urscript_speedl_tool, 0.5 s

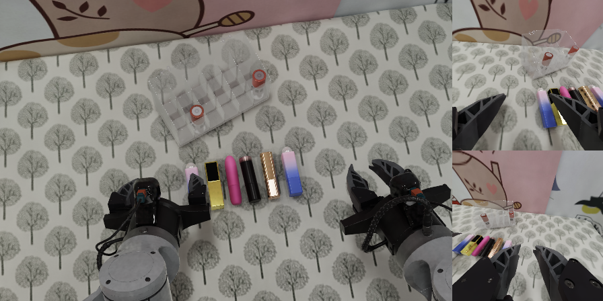R 197 826 282, -28 50 82, 95 0 32, 29. L -94 898 290, 4 63 78, 99 -11 5, 79. Camera 952, 0 93 36, 100 0 0

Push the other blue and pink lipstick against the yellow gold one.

speedl(in_tool([0.000, 0.000, 0.000, 0.00, 0.00, 0.00]), a=5) # right
rq_move(166) # right
speedl(in_tool([-0.035, 0.010, 0.033, 0.01, -0.01, 0.00]), a=5) # left
rq_move(253) # left
